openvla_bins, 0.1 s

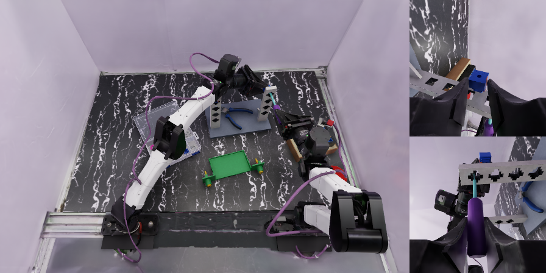R 267 -80 900, -23 -79 56, 3 57 82, 22. L 231 -197 999, 87 -13 48, 34 -55 -76, 27. Camera 939, -2 -51 -86

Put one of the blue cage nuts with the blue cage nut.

128 128 128 128 128 128 52 128 129 128 127 128 129 66
